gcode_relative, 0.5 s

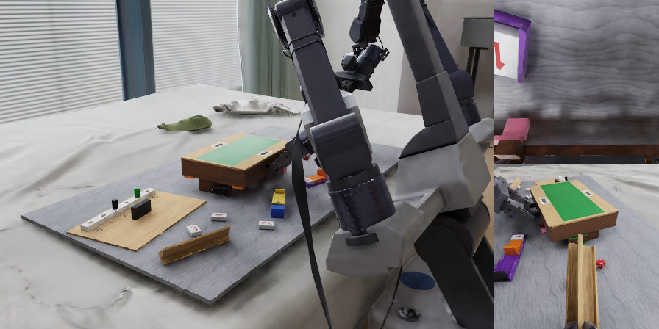R 302 -338 169, 24 70 -67, 94 -33 0, 3. L 279 15 79, 71 6 -70, -8 100 0, 90. Camera -256 941 436, 54 -78 -32, -82 -57 0

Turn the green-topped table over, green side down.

T1 G91 G1 X0.0 Y0.0 Z0.0 A0.0 B0.0 C0.0 S0.0
T2 G91 G1 X-0.6 Y1.3 Z-2.7 A0.6 B0.1 C-0.7 S22.7
